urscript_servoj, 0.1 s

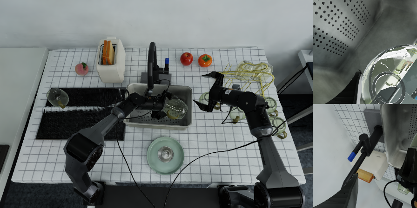R joints 5 82 -77 37 50 90, 382 -158 286, 57 53 -63, -82 27 -51, 99. L joints -29 109 -78 -59 37 -31, 373 -40 142, 22 -74 -64, 57 -43 70, 88. Camera 9 -1 937, 42 3 -91, 3 -100 -2
servoj([0.0802, 1.4393, -1.3487, 0.6436, 0.8753, 1.5626]) # right
rq_move(2) # right
servoj([-0.5057, 1.8941, -1.3645, -1.0337, 0.6537, -0.5381]) # left
rq_move(30) # left

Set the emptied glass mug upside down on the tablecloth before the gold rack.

servoj([0.1578, 1.3109, -1.2542, 0.4657, 0.9207, 1.6754]) # right
rq_move(0) # right
servoj([-0.4877, 1.8718, -1.3504, -1.2377, 0.7939, -0.5377]) # left
rq_move(135) # left
